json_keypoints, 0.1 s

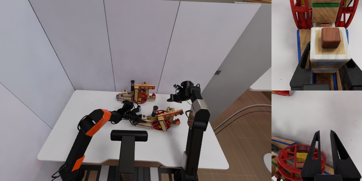R 464 -282 126, 35 49 -80, 20 -87 -45, 15. L 323 -101 65, 1 -92 -40, -100 -1 0, 31. Camera -100 -13 808, 70 -1 -72, 3 -100 4
{"right": {"points": [422.2, -340.9, 221.1, 460.7, -266.3, 133.5, 467.7, -297.1, 117.5]}, "left": {"points": [322.3, 8.9, 113.3, 297.7, -101.3, 65.4, 349.1, -100.9, 65.5]}}

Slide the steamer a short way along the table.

{"right": {"points": [421.1, -350.5, 233.5, 469.6, -282.2, 145.8, 474.7, -314.5, 130.8]}, "left": {"points": [300.7, 2.5, 114.2, 290.9, -108.0, 67.2, 311.3, -107.8, 67.0]}}
